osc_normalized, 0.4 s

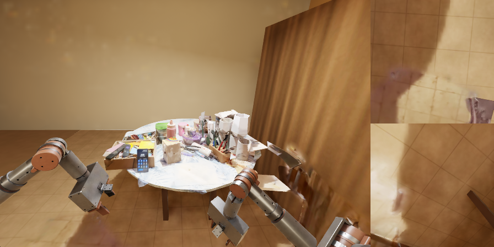R 586 -152 52, 20 7 -98, 76 62 20, 72. L 607 295 194, 13 -35 -93, -99 -13 -9, 72. Base. Head 0 23. Camera 136 1 703, 93 -1 -36, 0 -100 1

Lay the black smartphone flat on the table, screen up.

[-0.156, 0.458, 0.260, -0.154, 0.157, 0.883, -1.00, -0.075, -0.102, 0.164, 0.033, 0.027, -0.156, -1.00, 0.000, 0.000, -0.004, 0.000, 0.000]
